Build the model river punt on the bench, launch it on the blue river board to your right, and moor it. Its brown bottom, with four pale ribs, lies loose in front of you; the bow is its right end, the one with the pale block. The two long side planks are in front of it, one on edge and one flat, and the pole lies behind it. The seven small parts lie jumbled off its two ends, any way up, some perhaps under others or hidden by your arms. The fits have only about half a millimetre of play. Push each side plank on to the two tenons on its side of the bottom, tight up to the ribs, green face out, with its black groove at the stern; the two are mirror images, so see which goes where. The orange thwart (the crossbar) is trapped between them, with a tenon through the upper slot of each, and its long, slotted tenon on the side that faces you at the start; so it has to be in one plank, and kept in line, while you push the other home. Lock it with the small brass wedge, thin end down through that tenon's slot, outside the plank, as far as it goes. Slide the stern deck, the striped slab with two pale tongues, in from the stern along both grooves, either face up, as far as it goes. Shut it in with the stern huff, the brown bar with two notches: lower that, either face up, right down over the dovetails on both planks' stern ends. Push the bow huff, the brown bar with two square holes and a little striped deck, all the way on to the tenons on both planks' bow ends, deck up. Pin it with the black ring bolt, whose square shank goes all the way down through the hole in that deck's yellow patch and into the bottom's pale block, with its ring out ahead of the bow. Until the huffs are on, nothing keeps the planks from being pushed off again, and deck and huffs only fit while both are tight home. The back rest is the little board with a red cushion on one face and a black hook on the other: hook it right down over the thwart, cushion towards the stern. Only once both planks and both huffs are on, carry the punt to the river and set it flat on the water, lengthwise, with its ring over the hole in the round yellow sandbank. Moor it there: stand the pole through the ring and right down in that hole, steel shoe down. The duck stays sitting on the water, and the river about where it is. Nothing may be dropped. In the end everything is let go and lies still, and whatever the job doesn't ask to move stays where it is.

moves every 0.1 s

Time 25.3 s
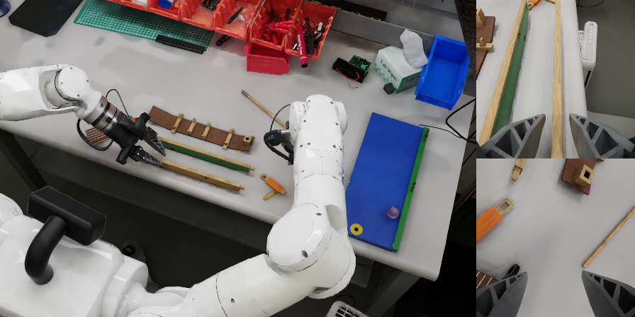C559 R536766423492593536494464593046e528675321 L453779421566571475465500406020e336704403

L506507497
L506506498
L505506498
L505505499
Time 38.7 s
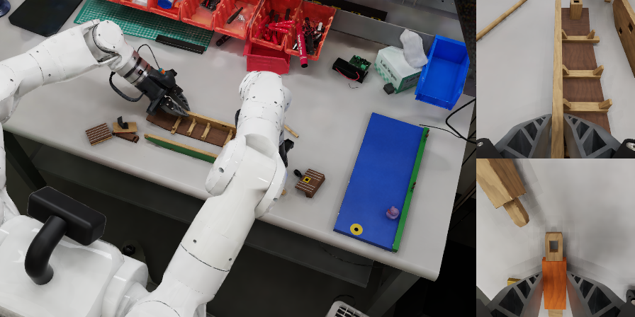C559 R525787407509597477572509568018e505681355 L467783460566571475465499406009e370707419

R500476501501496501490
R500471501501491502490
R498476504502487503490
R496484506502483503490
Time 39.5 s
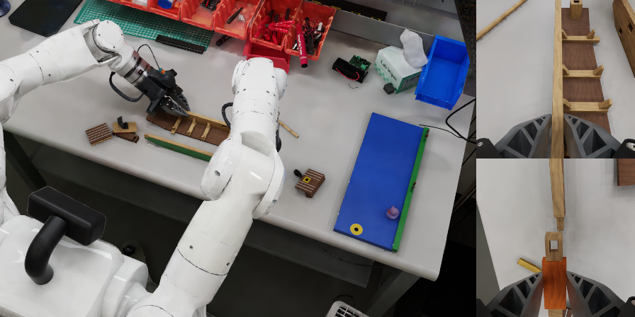C559 R521776411509598484540512591018e503674351 L467783460566571475465499406009e370707419

R486497511502482502490e491494501
R488497511502482502490
R487498512501481502490
R486498512501481502490
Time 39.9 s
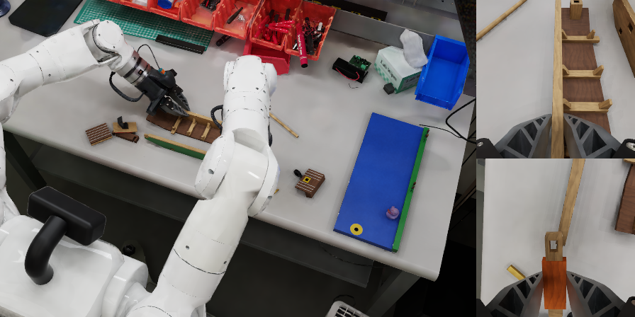C559 R516775415509599488514511598018e501672352 L467783460566571475465499406009e370707419

R485498513502481502490
R486499513502481502490
R486498512501481501490
R485498513501481501490
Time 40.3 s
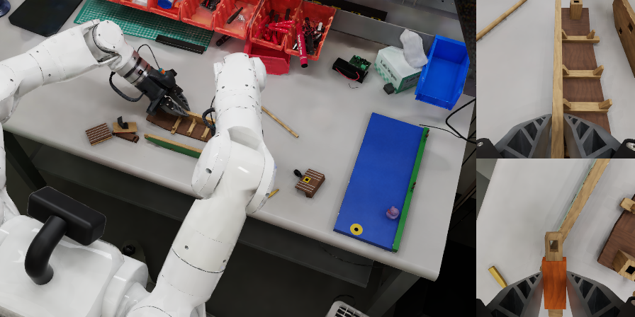C559 R510775421509599493483509598018e499672352 L467783460566571475465499406009e370707419

R485499513502482501490
R485499513502482501490
R485499512501481501490
R485498513502481501490
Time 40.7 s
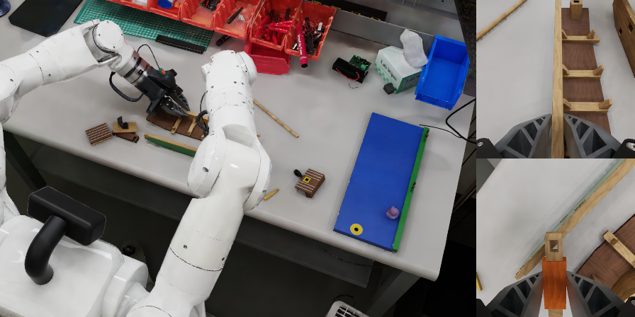C559 R504775426508600497457506590018e498672353 L467783460566571475465499406009e370707419

R486499513502481501490
R486499512502481500490
R485499513502481500490
R485499512501481500490
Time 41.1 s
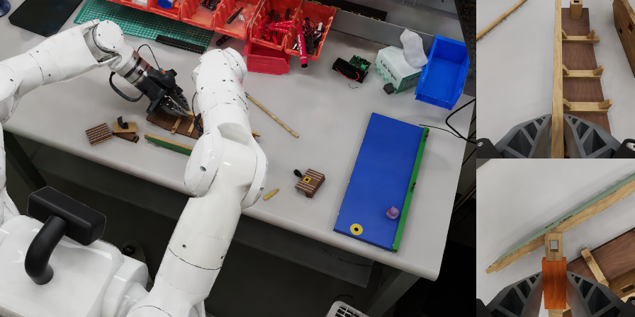C559 R499774430508600502434504575018e496672354 L467783460566571475465499406009e370707419

R485499513502481499490
R485499513502481499490
R484499512501481499490
R486498513502482499490
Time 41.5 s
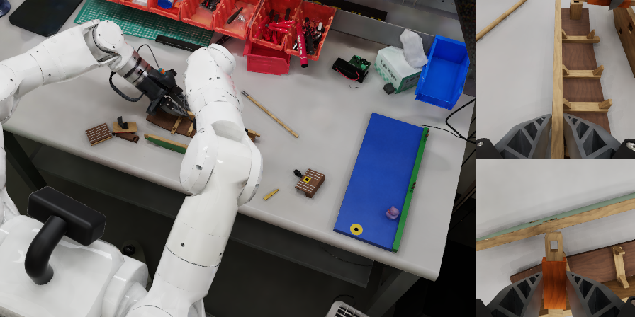C559 R493774435508600506416504555018e494673355 L467783460566571475465499406009e370707419

R485499513502482499490
R485499512502481499490
R490507509501488499490
R496512506501496500490
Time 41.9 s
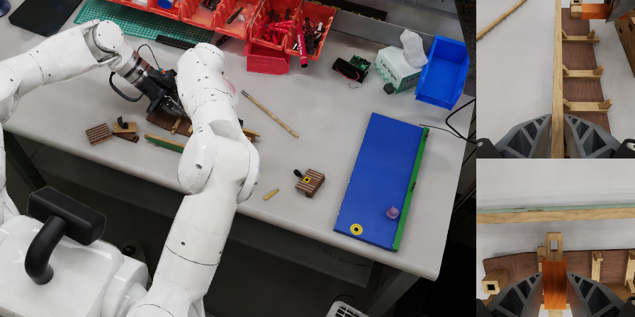C559 R489775439508599510407504537018e494674357 L467783460566571475465499406009e370707419

R498514504
R499511503500499500490
R500509503e507510503
R500508502e507510503
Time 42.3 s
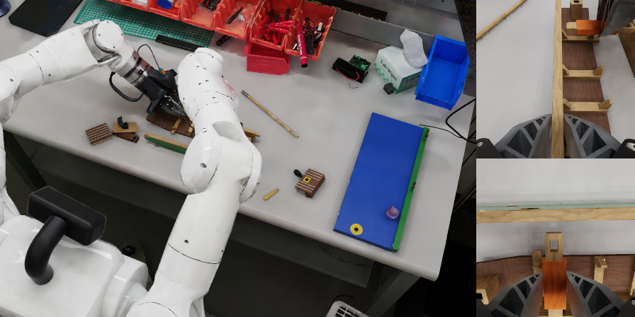C559 R489780440508599509407504536018e495677358 L467783460566571475465499406009e370707419

R499507502500499501490
R500507502
R500506503
R499504502
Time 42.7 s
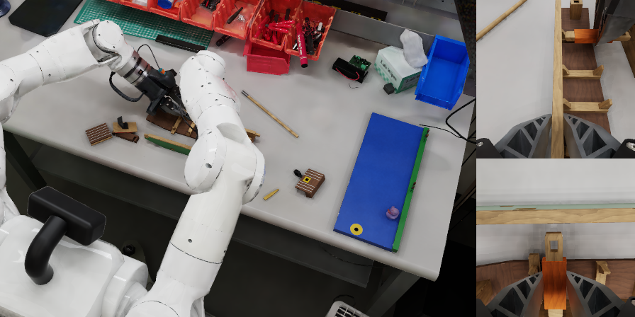C559 R489782440507599509406503535018e496680359 L467783460566571475465499406009e370707419

R500501502
hold
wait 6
R500500501501500499490
R500500501501500498490
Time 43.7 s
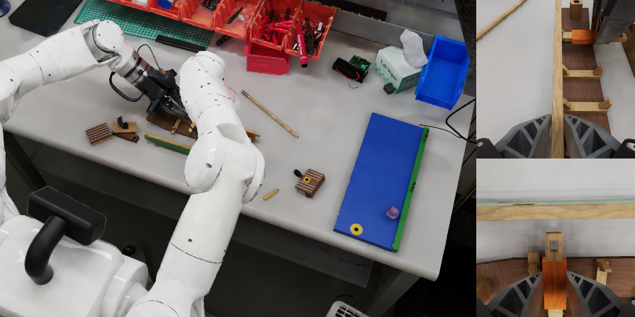C559 R489783441508599510406504535018e496680359 L467783460566571475465499406009e370707419

R500500500
R501499501
R502500502
R502500502
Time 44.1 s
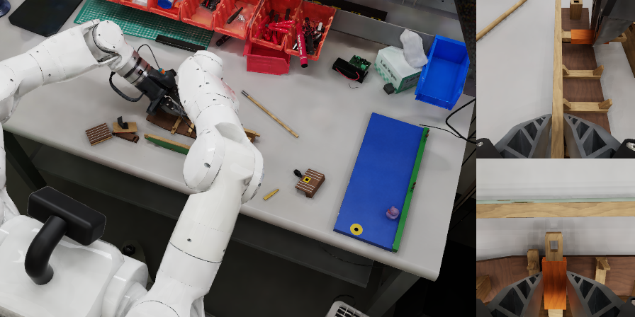C559 R489782441509599510406504535018e495680360 L467783460566571475465499406009e370707419

hold
R501501501
R501501502
R502501502e504506501
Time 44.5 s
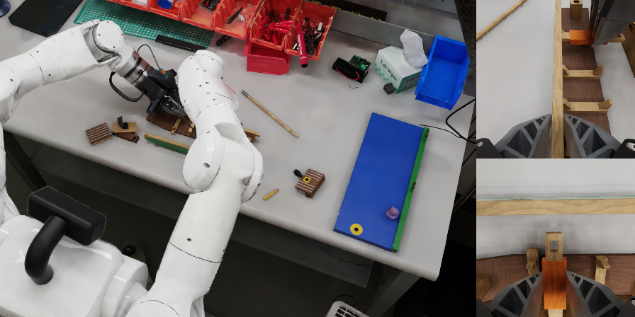C559 R489783442509599510406505535018e495680360 L467783460566571475465499406009e370707419

R502500502e504506501
R501500504
R501500504
R501500504
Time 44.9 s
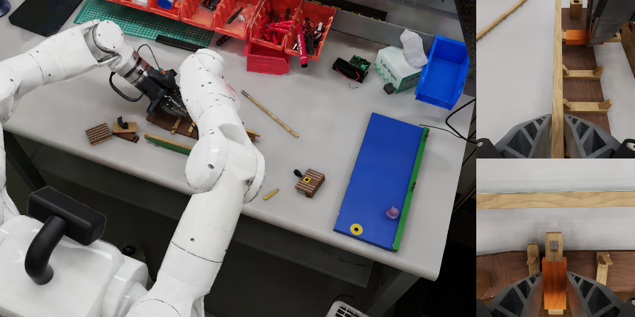C559 R489783443509599510406505535018e496682360 L467783460566571475465499406009e370707419

R501500503
hold
hold
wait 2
L500500500499500500514
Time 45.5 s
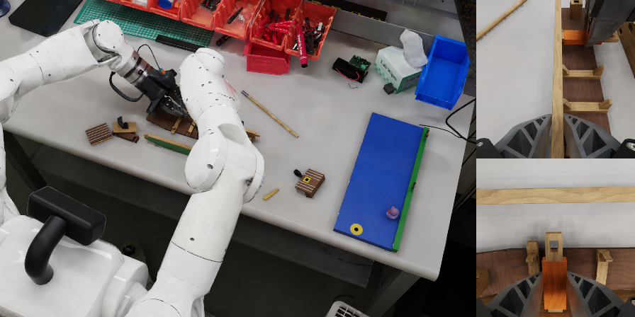C559 R490783444509599510406505535018e496682361 L467783460566571475465499406010e370707419

L500500500499500500513
L500499501500500500511
L501498502
L501498502
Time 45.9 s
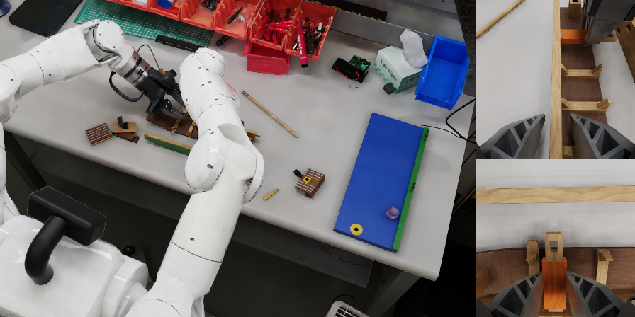C559 R490783444509599510406505535018e496682361 L467783459566571474465499406021e370707419

hold
hold
L500488499
L500477498
L494471485
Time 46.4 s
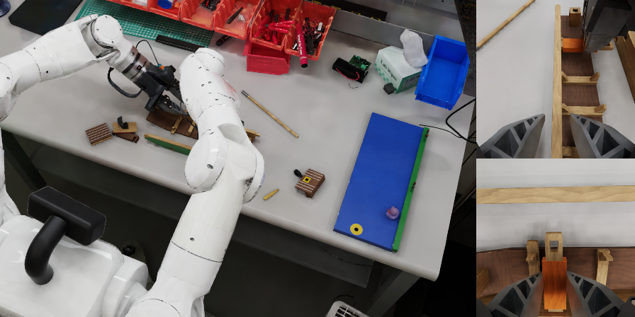C559 R490783444509599510406505535018e496682361 L466777459566571475466499406021e367705418

L488473472
L485484465
L486495466
L487500470
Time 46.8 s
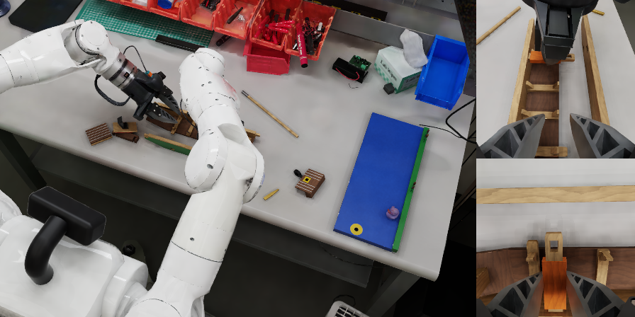C559 R490783444509599510406505535018e496682361 L462772448566571475465499406021e355701414

L493499482
L495503486
L494507487
L493507487
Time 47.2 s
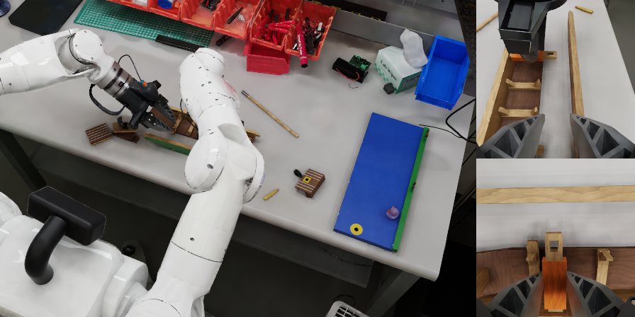C559 R490783444509599510406505535018e496682361 L459773442566570475465499406021e350702411

L495505489
L496504491
L497504492
L497504493
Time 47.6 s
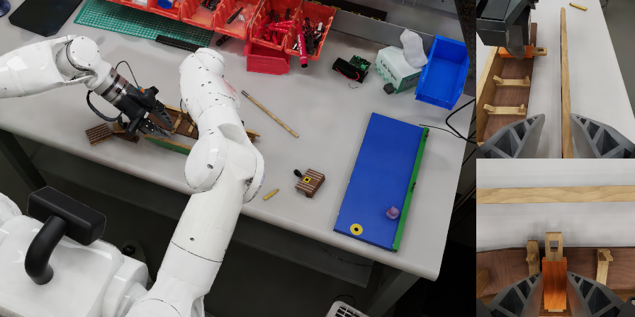C559 R490783444509599510406505535018e496682361 L457774438566570475465499406021e347702410

L497504493
L496504493
L497503495
L499501498
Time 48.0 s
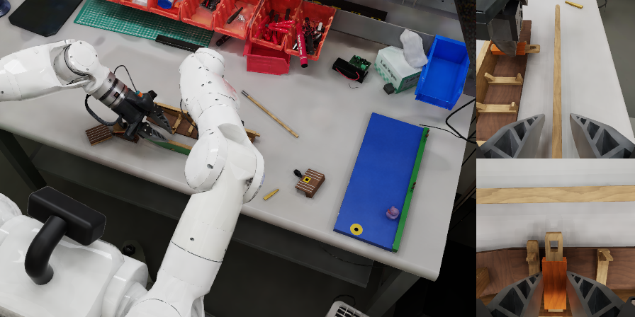C559 R490783444509599510406505535018e496682361 L456776436566570474465499406021e345703409

hold
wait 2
L505506498
L509511496
L509511494
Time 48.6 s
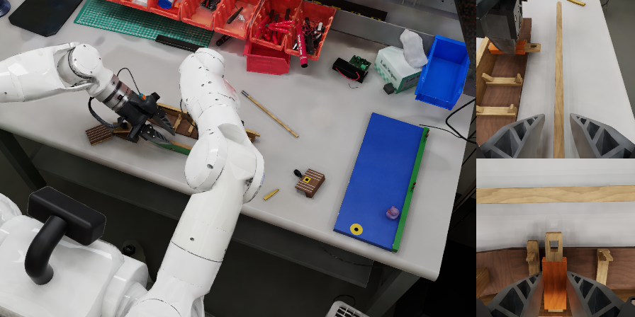C559 R490783444509599510406505535018e496682361 L458778436566571475465499406021e347703410

L508508495
L507507496
L506507496
L505506497
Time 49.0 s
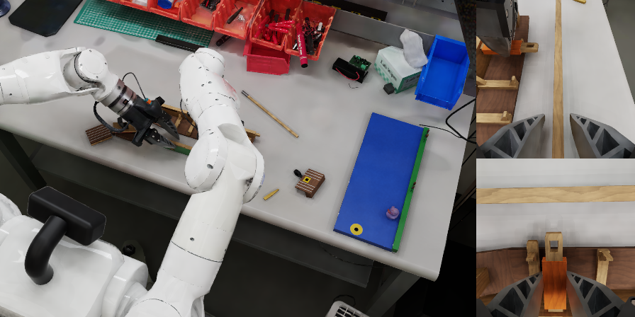C559 R490783444509599510406505535018e496682361 L461781434566571475465499406021e348704411

L505505497
L504505498
L504505498
L503503499
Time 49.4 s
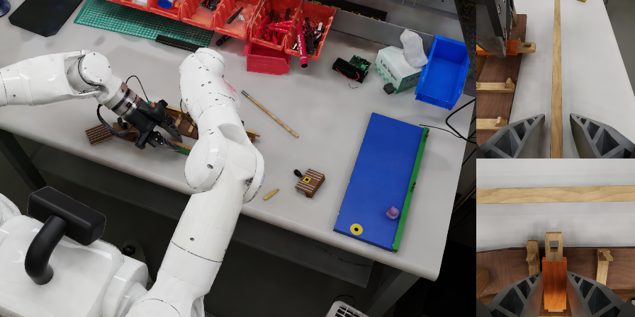C559 R490783444509599510406505535018e496682361 L463782433566571474465499406021e350704412

L501502500
hold
hold
L500500500501499500479
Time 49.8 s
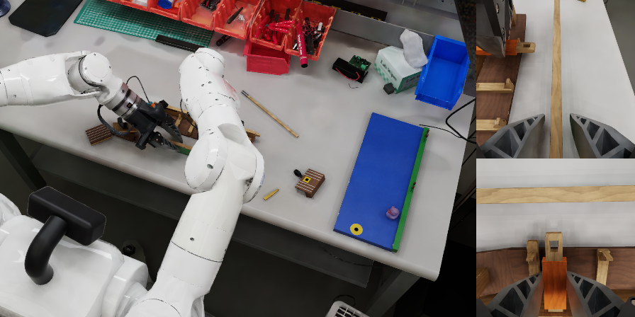C559 R490783444509599510406505535018e496682361 L463783433566571474465499406021e350704412

L500500500501499500479
L500500499500500500491
L500500500500500500492
L500500500500500500492
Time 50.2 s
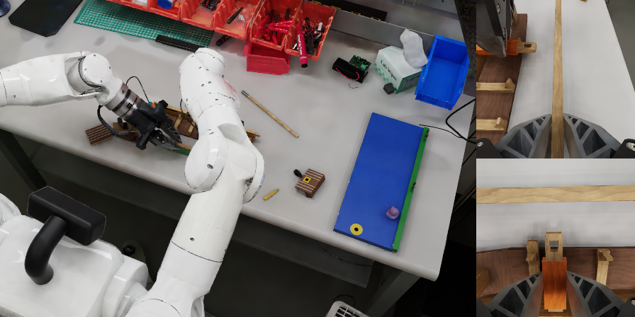C559 R490783444509599510406505535018e496682361 L463783434566571475465500406009e350704412

L500500500500500500492
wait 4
L497496503
L494493506
L493495510
L494499510
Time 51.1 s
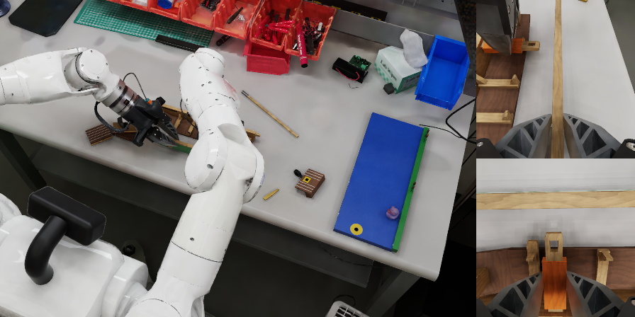C559 R490783444509599510406505535018e496682361 L461781435566571475465499406009e349704411

L495501509
L495502507
L497501504
L499503504
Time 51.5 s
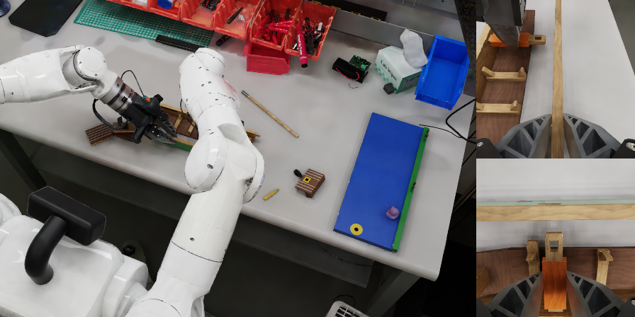C559 R490783444509599510406505535018e496682361 L459782438566571475465500406009e349704411

L500504505
L501505505
L501503503
L500502501
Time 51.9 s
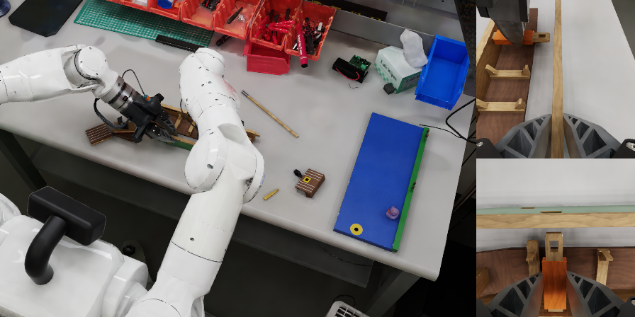C559 R490783444509599510406505535018e496682361 L460783439566570475465500406009e350704412

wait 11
L500501501
L500499502
L500500502
L500500503
L500500503
L500500504
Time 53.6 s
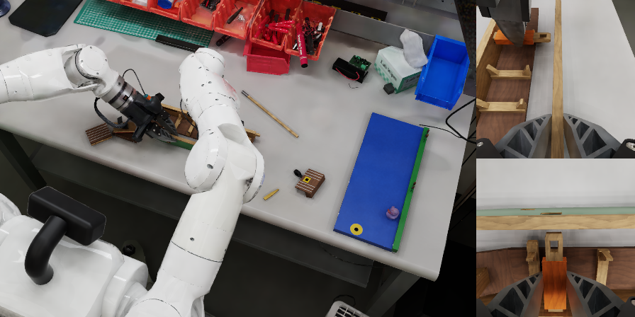C559 R490783444509599510406505535018e496682361 L460783439566571475465499406009e350704412

L500500503
L500500503
L500500503
L500500504
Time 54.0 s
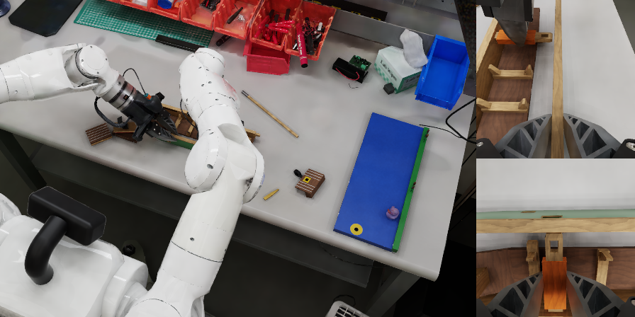C559 R490783444509599510406505535018e496682361 L460783440566571475465499406009e351704412

L500500504
L501500503
L501500504
L501500505
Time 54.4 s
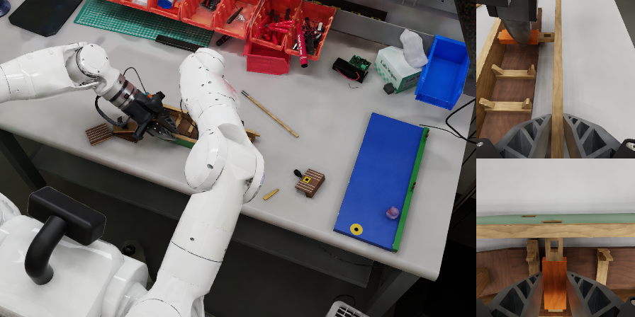C559 R490783444509599510406505535018e496682361 L460783441566571475465499406009e351704413

L501500506
L502500507
L502500507
L501500506
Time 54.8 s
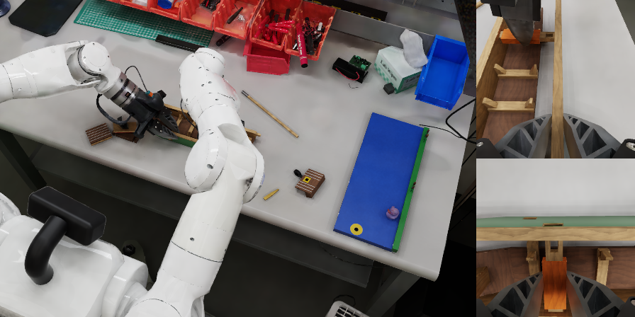C559 R490783444509599511406505535018e496682361 L461783442566571474465499406009e353704413

L500500505
L500500505
L500500505
L500500504
L500500504
L500500503
L500500503
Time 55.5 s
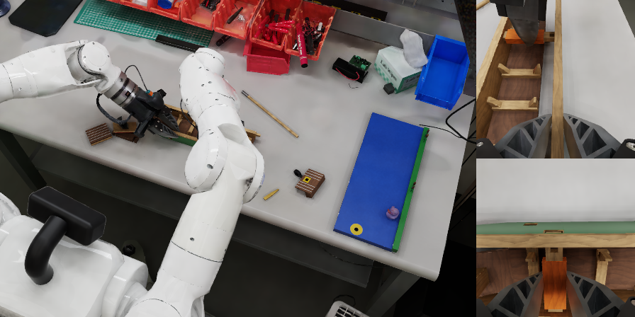C559 R490783444509599510406505535018e496682361 L461783443566571475465499406009e353704413

hold
hold
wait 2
L501500502
L502500504
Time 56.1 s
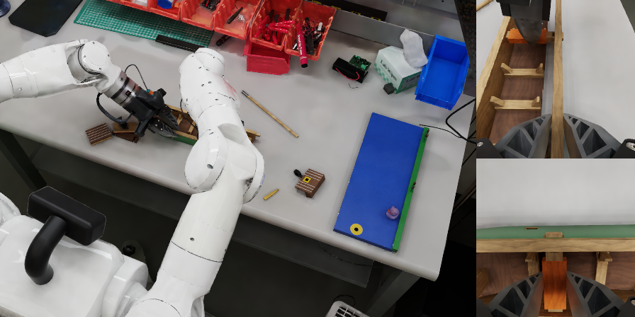C559 R490783444509599510406505535018e496682361 L461783444566571475466500406009e353704414

R500500500500500500514 L503500505
R500500500500500500509 L503500505
R500500500500500500507 L502500505
L502500504
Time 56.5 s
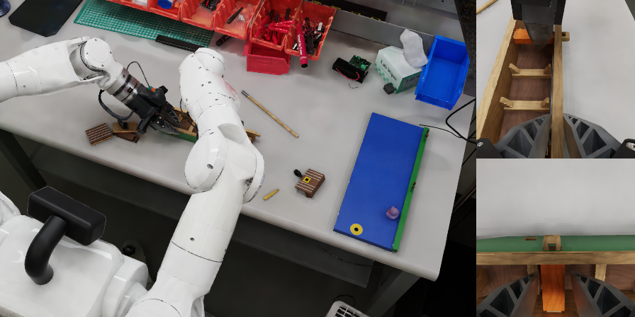C559 R489783444509599510406505535027e496682361 L462783446566571475466500406009e355705414

L502500504
L502500502
L501500501
hold
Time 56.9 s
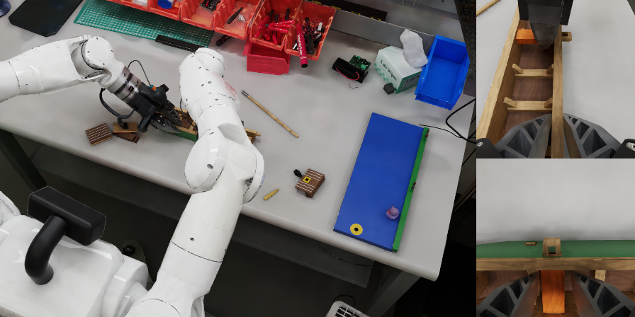C559 R489783444509599510406505535027e496683361 L462783447566571475466499406009e356705415

Re504504500
Re504504500
hold
hold
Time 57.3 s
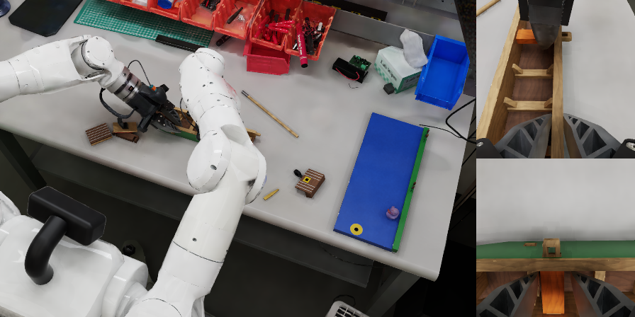C559 R489783444509599510406504535027e497683361 L462783447566571475466499406009e356705415

hold
L500500500500500500514
L500500500500500500508
L501499500500500500506
hold
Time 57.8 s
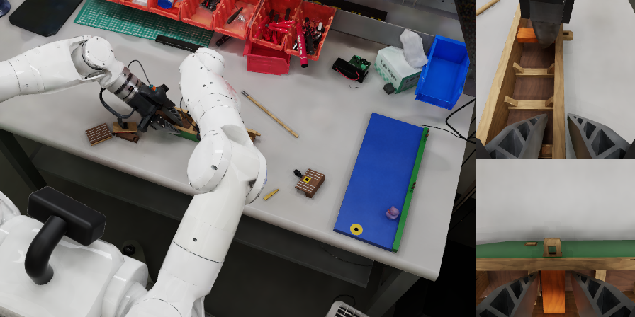C559 R489783444509599510406505535027e497683361 L462783447566571476466500406017e356704415

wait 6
L496487502
L492474504
R503490496500503500500 L499479516
R507479493500506501500 L508493523
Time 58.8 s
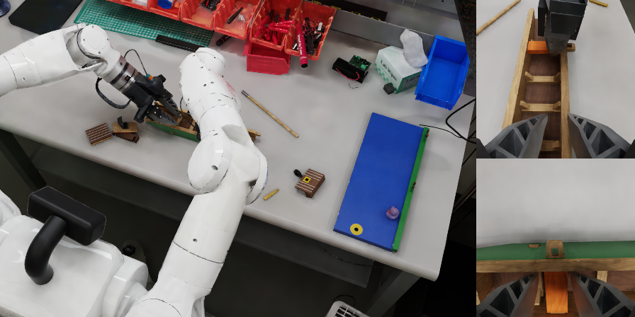C559 R490781442509599510407505537027e497682360 L462776451566571475465499406017e357703415

R516478491500512502500 L507501517500500500540
R523484490501517502500 L502501507500500500540
R527491487500519501540 L500500501500500500540
R527493486500519502540 L500500500500500500534
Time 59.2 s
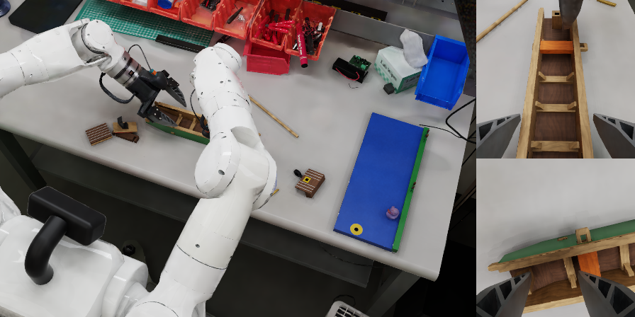C559 R497775439508599508417502555040e500678356 L463776454566571475465499406062e361703416

R527494487500519502540e516497489 L500500500500500500521
R528494487500519502522 L500500500500500500508
R524495487500519502510
R525495486500519502500
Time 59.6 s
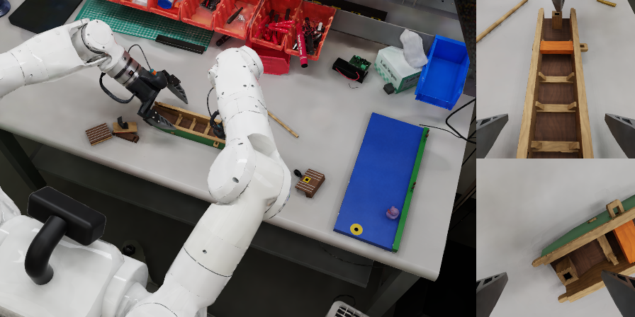C559 R509773433508600506438500578081e506677352 L463776454566571475465499406082e361703416

R526495487500519502500
R527494487500519501500
R527494487500519501500
R527494487500519501500
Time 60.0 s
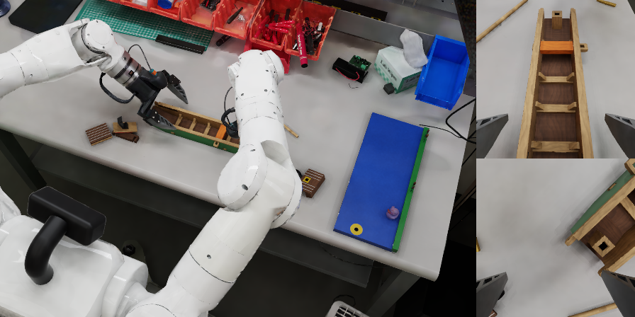C559 R518771428507600504458500591081e510676348 L463776454566571475465499406082e361703416

R527495487500519501500
R527495488500519501500
R527495488500519501500 L507510498
R527494487500520501500 L515521497
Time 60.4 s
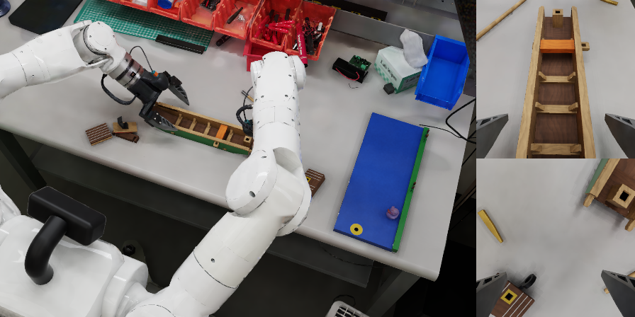C559 R529770422507600501488500599081e514676345 L465779453566571475466499406082e362704417

R526495487500520501500 L516521495
R526495487500519501500 L513515496
R525497487500519500500e501497496 L510509498
R525498487500519500500e500497497 L508507498
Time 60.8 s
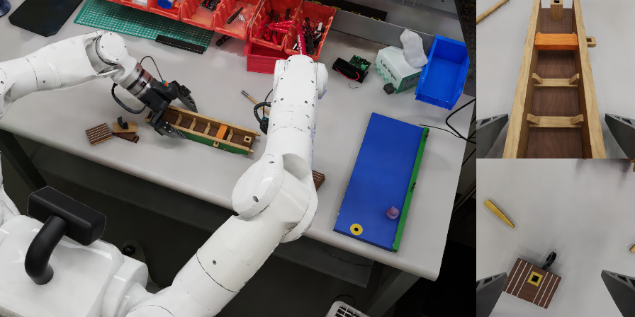C559 R538768418505600499512500599081e516676343 L469785451566571475465499406082e365706418

R525499487500519499500 L505503500501500499460
R523501487500519500500 L502501501500500499460
R518506486500518500500 L501500501500500500460
R513509487500516500500 L500500500500500500460
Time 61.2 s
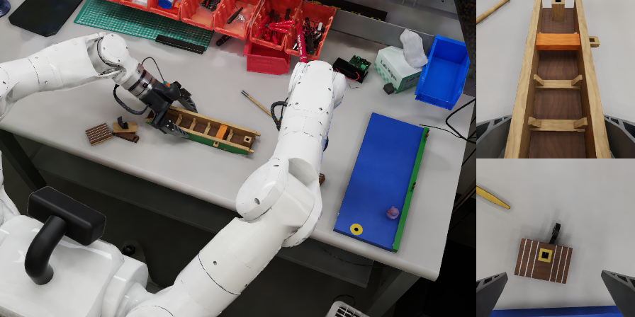C559 R547769412506600498541500591081e517677341 L470785451566571475465499406066e366707418

R508509490500512501500 L500500500500500500460
R505508493500509500500 L500500500500500500460
R504508494500507500500e498499501
R502508494499505500500
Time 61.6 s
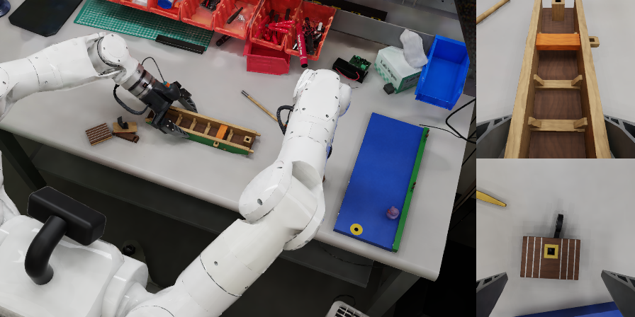C559 R549773409504600497551500586081e518677340 L470785451566571475465499406066e366707418

R504505495499505499500
R501506497500505500500
R501507496500505500500
R502507495500505500500
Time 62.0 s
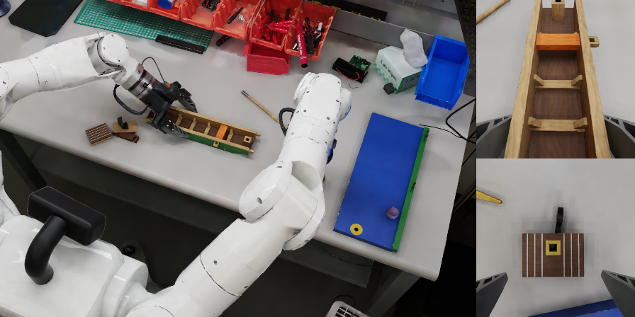C559 R550775407505600496558500581081e519677340 L470785451566571475465499406066e366707418

R501504497
R501502499
hold
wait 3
R501508500
